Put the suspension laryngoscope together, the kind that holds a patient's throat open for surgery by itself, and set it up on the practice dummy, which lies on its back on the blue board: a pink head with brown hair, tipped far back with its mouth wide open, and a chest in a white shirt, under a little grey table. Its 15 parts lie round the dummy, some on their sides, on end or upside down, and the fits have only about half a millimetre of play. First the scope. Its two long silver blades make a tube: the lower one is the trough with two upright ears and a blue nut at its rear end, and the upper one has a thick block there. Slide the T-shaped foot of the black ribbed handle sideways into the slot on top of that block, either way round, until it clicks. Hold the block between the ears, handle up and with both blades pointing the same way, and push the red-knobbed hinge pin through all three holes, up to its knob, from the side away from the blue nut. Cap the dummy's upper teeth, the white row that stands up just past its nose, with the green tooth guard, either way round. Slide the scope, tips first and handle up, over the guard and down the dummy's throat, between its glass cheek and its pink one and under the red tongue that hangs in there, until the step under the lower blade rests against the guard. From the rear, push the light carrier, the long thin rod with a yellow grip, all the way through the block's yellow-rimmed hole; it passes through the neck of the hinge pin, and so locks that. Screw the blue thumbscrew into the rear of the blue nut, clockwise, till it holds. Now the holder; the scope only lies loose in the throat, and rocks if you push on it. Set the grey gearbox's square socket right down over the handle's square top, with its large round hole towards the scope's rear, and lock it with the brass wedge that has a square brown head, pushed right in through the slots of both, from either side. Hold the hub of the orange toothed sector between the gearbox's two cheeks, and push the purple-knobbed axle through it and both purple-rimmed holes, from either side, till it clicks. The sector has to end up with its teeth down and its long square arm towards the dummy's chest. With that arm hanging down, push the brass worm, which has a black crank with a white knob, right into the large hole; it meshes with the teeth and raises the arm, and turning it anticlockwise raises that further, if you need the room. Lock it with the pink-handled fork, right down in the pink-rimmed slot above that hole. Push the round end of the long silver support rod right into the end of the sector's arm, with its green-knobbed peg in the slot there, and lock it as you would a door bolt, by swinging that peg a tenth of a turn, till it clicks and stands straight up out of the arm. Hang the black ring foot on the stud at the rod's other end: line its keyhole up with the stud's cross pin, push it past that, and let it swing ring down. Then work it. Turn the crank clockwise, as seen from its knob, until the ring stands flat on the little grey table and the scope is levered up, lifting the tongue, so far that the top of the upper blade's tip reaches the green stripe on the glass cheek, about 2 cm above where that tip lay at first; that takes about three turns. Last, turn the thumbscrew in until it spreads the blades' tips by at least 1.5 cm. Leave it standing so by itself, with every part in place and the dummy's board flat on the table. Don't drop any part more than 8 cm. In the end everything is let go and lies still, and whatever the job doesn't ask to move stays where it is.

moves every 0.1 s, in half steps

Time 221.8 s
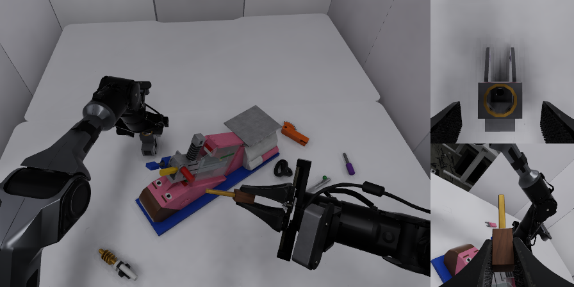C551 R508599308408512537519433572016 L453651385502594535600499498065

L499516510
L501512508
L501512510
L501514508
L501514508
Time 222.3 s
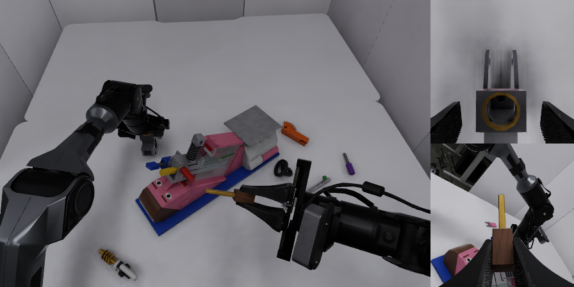C551 R508599308408512537519433572016 L453654386502594535600499498065

L501514508
L499510508
L500504506
hold
L502496502502500500460
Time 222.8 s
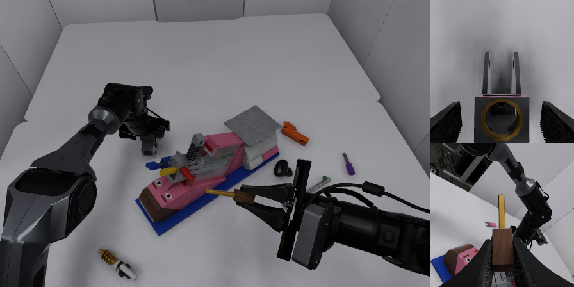C551 R508599308408512537519433572016 L453656387502594535600499498058

L502496502502500500460
L500498500502500500460
L500498500500500500463
L500500498500500500463
L500498498500500502463
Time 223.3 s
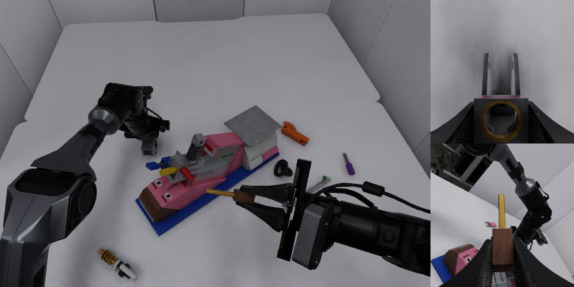C551 R508599308408512537519433572016 L453656388502593536600499498038

hold
hold
hold
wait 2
R498496504496502504490 L496470500
R497492508492504505490 L490440503502498502490
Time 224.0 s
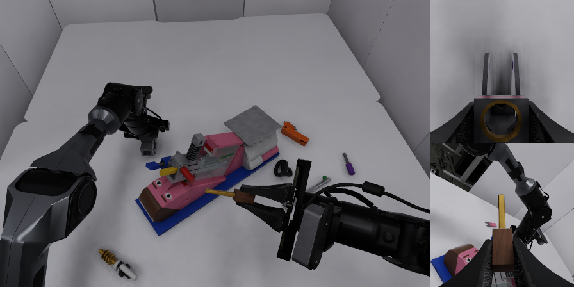C551 R508599308408512537520433572016 L452656387501593535600500498038

R497490510489504507490 L488426505504498504490
R496498522479508508490 L480422525519496508490
R494504532471512508490 L473426540533496511490
R491512539465514509490 L474434550543498511490
R491520543463516507490 L482438553547500512490
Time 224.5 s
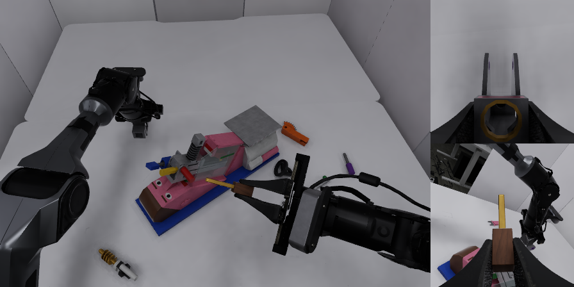C551 R507600312409513540528447580016 L448642393494586550600506501038

R491524541463516507490 L492438550548506508490
R493522540463516507490 L502434546550508506490
R493524538463516507490 L515428539550514504490
R491524537463516507490 L525424534548518502490
R491528537463516507490 L538424523546522500490
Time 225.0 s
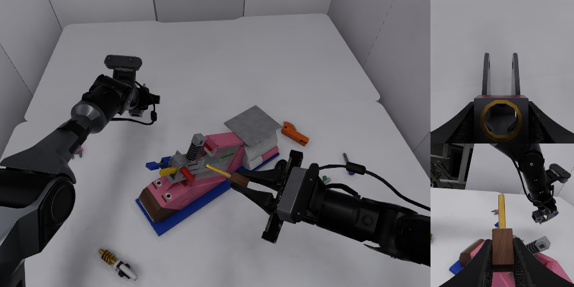C551 R507604318413518545539470587016 L447631401495567574599511497038

R493528536463516507490 L549422516546526498490
R493528534463516507490 L560424505542530495490
R494528532463516507490 L566426499541532493490
R494530532463518507490 L571428485539534491490
R494532530465518507490 L576430478537536491490
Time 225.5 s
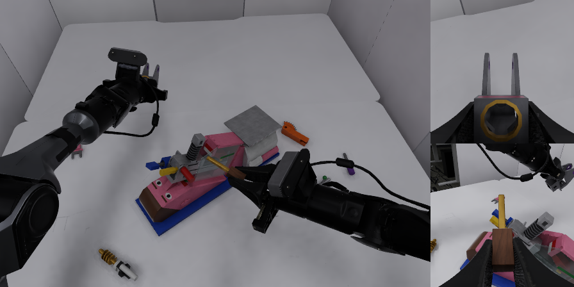C551 R506610324417525550550494586016 L458618400513545589598510480038

R496532528465518507490 L581436466531538488490
R496532526467516507490 L581440460529538488490
R494524520475512506490 L563454469519530489490
R494524520478512504490 L561458463517530491490
R494524520475514506490 L564460455515532487490
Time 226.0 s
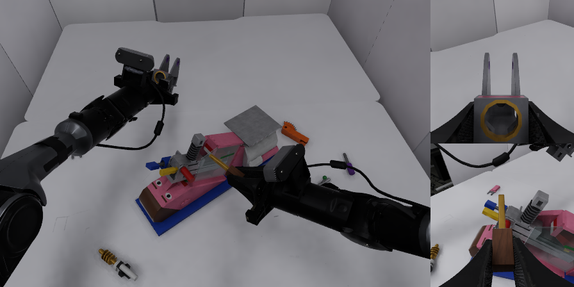C551 R506615327420530553558514580016 L470610393535530589592509461038

R495522518478512504490 L555466458515528489490
R497524518478512504490 L558466452513530489490
R497526518476512504490 L563466443511532489490
R495524516478512504490 L556470448511530489490
R495526518478512504490 L557472440509532489490
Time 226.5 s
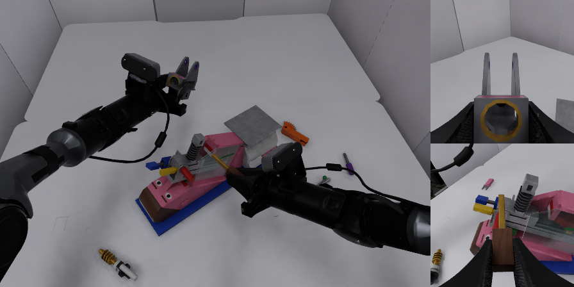C551 R506619330424535554564529571016 L480605383554521582583506444038

R495528518478514504490 L557474434507534487490
R495526516480512504490 L551478438505530488490
R495526518478512504490 L549480432505532488490
R492524519478512504490 L546484429505530488490
R492524519480512502490 L541486433503528488490
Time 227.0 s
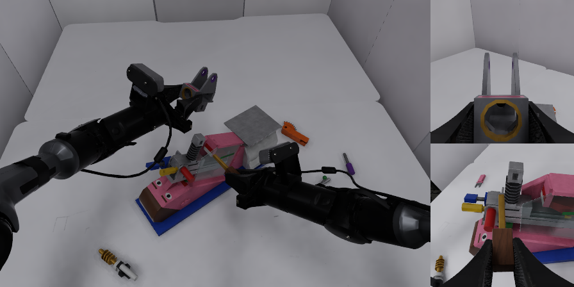C551 R506624333427539556568541561016 L489603370571515569570503428038

R493518515486508501490 L532488452503520492490
R486514519490506499490 L519498463502516494490
R482510523492504499490 L510508469502512494490
R480508525494502500490 L504514472500510494490
R480508523 L500512478502506496490
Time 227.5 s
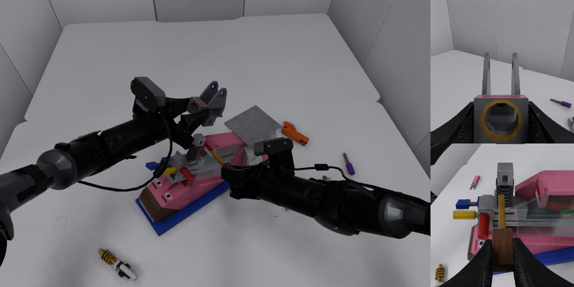C551 R504625337428541556569547555016 L492605362578514561562500422038

R484508519498502498490 L497506486504504496490
R487508517 L497502490504504496490
R489508515498500496490 L497500490504504494490
R487508515 L497500492502502494490
R487506517 L497504490
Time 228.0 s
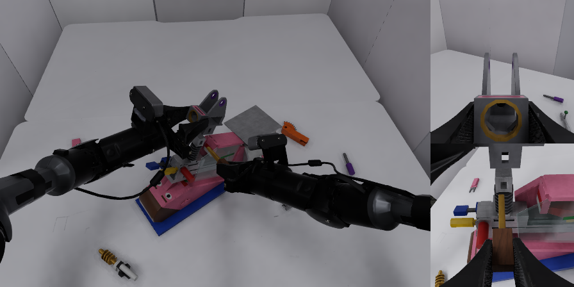C551 R502626340428541556570548553016 L492608358580513559559500419038

R491508511 L498500496
R493506508 L498494500
R496506504 L498490504
R496506504 L498490504
R498506504 L498490504
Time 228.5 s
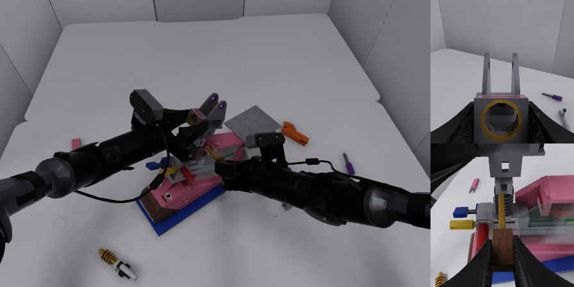C551 R501626340428542556570548553016 L492609358580513559559500419038

R498506506 L498490504
R498506504 L498492502
R498504502 L498494502
hold
hold
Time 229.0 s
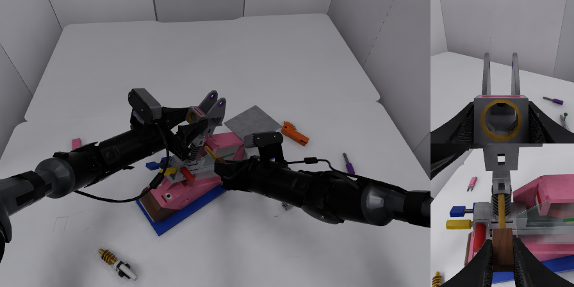C551 R501627341429543556570548553016 L491608358580511559560499420038

hold
hold
L498504498
L496510498
L496510498
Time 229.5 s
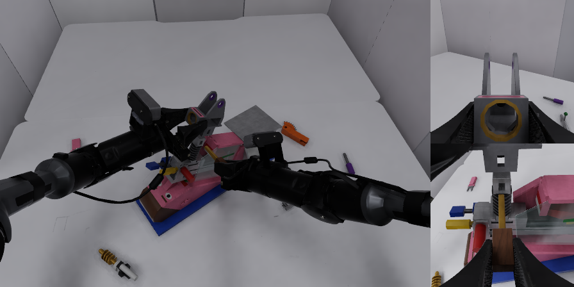C551 R501627341429543556570547553016 L491608358580511559560500420038

L494512498
L494516498
L494516498
L498512500
L500510500
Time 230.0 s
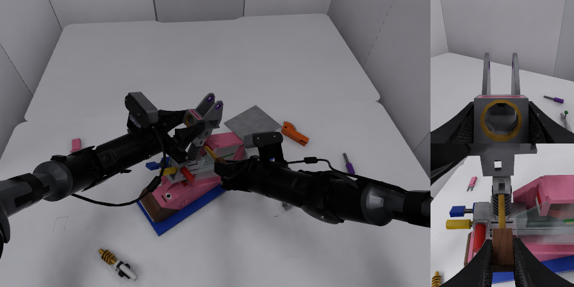C551 R501627341429543556570547553016 L490609357580510559560500420038

L500510500
L500510500
L500510500
L500508502
L500508502
L500504502
hold
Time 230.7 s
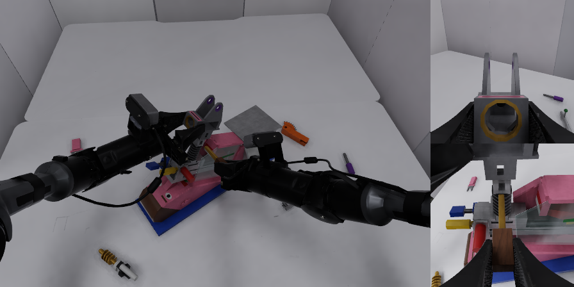C551 R501627341429543556570547553016 L490610357580511559560499420038

hold
hold
L500500500
L502500500
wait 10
L498506500
L496510498500502502490
L498510498
L498506496
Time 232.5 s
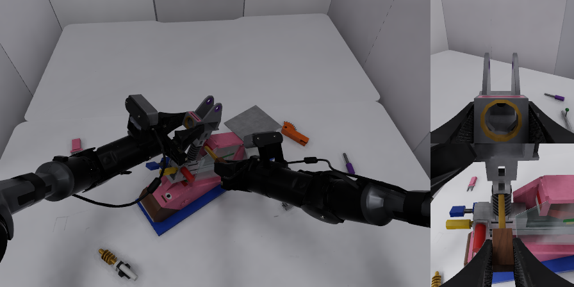C551 R501627341429543556570547553016 L490611358580511559560499420038

L500504494
L502504494
L502506494
L502506494
L502504494
L500504496
L500504498
L500504498
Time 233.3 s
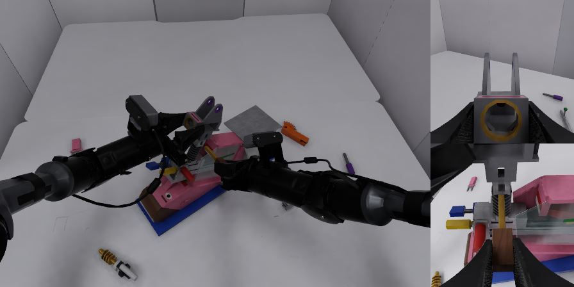C551 R501627341429543556570547553016 L490611357580511559559500419038

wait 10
L500500500
L502496500502500502490
L500496500
L500496500
L500496500
L502496500
L502496498
hold
L504496498
L506488500
L506482500
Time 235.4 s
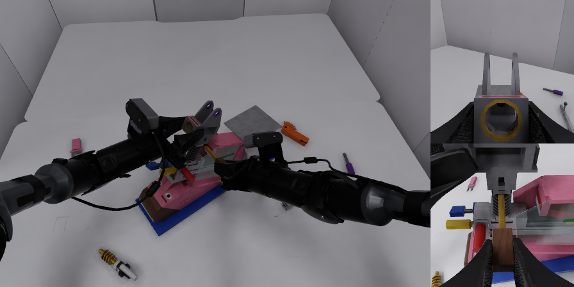C551 R501627341429543556570547553016 L489613357580514559560499420038

L508482501
L504484502
L500488504
L498488504
L498488504
L500488504
L500488504
L500488504
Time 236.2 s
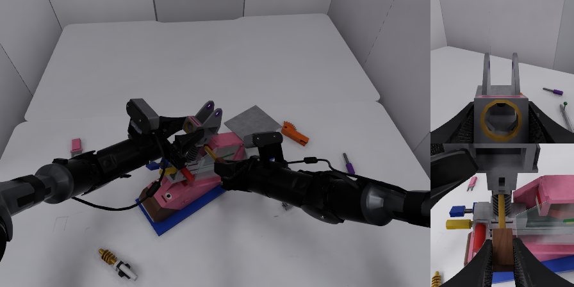C551 R501627341429543556570547553016 L490613356580513559559500420038

L500488504
L500490502
L500494502
hold
hold
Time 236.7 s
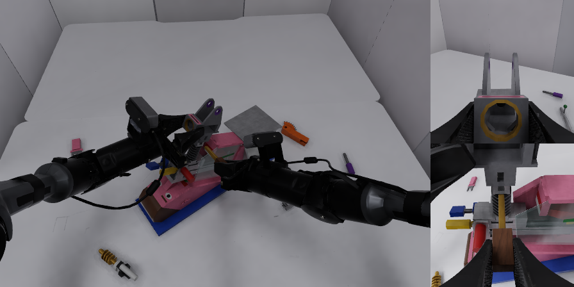C551 R501627341429543556570547553016 L490612357580512559559501419038

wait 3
L498506500
L496512498
L496510498
L494516496496500498490
L492520495
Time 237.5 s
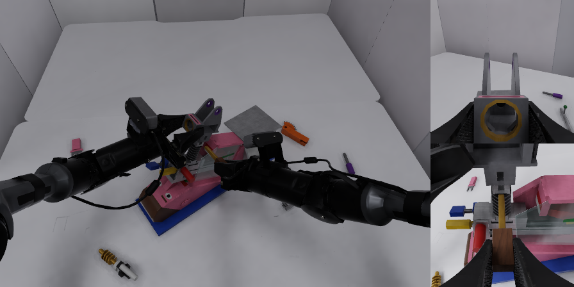C551 R501627341429543556570547553016 L489612357581510558558502419038

L492520495
L492522495
L490524493
L492522495
L494518496
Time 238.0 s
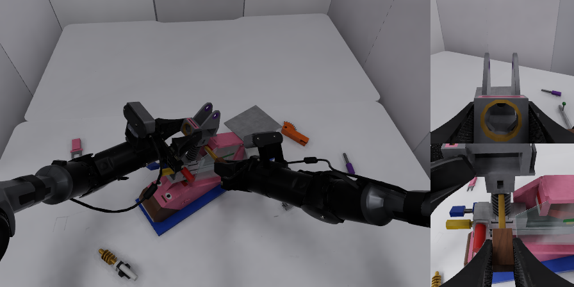C551 R501627341429543556570547553016 L488614356581510557558501418038

L496514498
L496512498
L496510498
L496510498
L496510500
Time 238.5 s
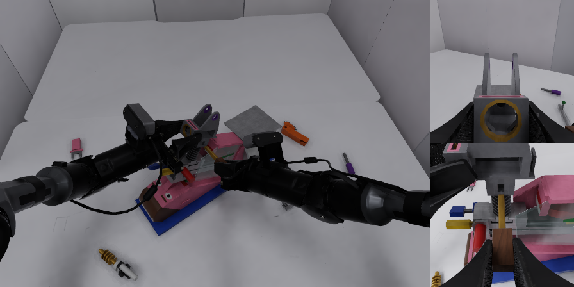C551 R501627341429543556570547553016 L488615356581511558558500419038

L498506500
L498504500
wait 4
R498500504500502500490
R493498508
R491498509500502498490
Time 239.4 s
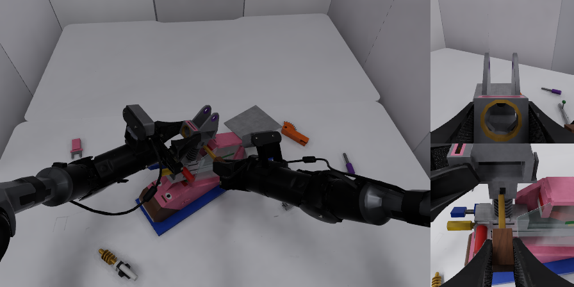C551 R500626341429542556570547554016 L488615356581511558558500419038

R491500511500504496490
R495504508
R500504504
R504504502
R504504502
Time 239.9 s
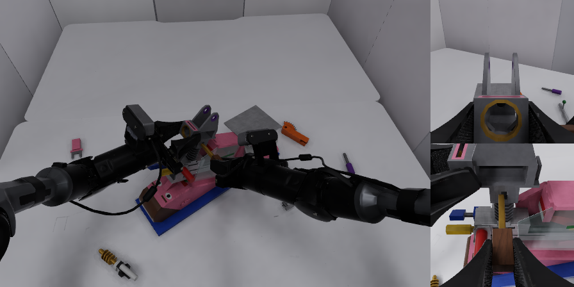C551 R499626342430543557571545554016 L488615356581511558558500419038

R502502502
R502502502
hold
hold
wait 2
R498500504
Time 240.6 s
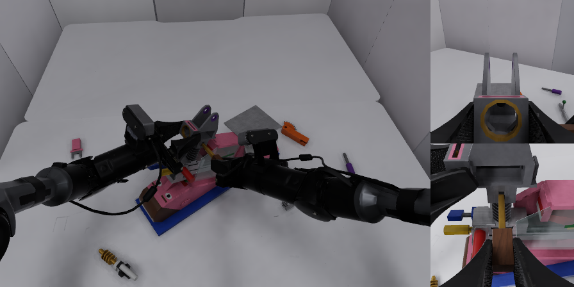C551 R499627343431544557572545553016 L488615356581511558558500419038

R493500510
R493500508
R498498504
hold
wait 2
R496500504
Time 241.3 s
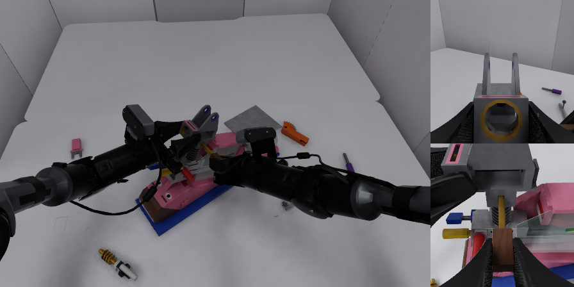C551 R498627344431544557572546552016 L488615356581511558559500419038

R493500510
R493500510
R493500512
R491500513
R493498512
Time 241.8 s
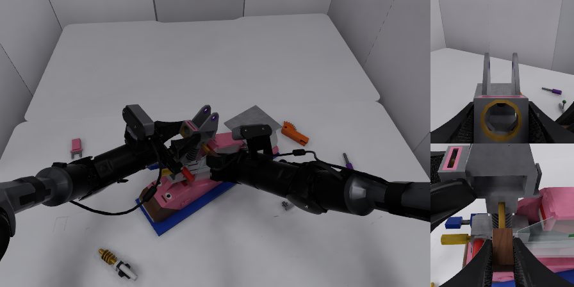C551 R497627346431544557572546552016 L488615356581511558559500419038

R493498512
R493498512
R493498510
R493498512
R491498513
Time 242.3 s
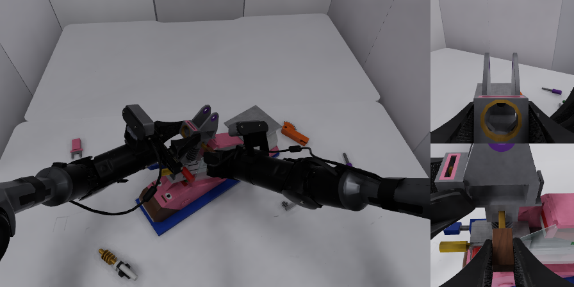C551 R495627348431544557572546552016 L488615356581511558559500419038

R493498512
R493498512
R491498511
R493500510
R493500510
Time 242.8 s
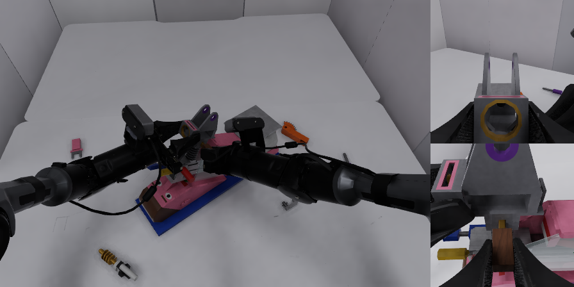C551 R494627350431544557572546552016 L487615356580511558559500419038

R491500513
R500500500
R500500500
R500500500
R502500498
R502498496
R502498496
R500498502
R498498506
R495498508
